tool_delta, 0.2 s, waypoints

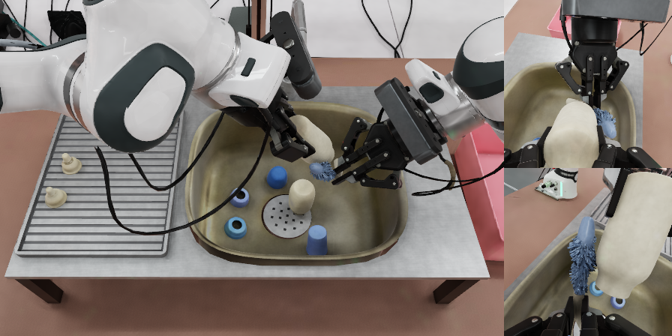R 143 585 382, -73 67 -14, -40 -25 88, 13. L 75 497 393, 58 81 12, 20 0 -98, 51. Camera 873, 0 83 56, 100 0 0

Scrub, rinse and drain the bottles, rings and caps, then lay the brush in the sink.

R520508497498502499487 L499500500500500500461
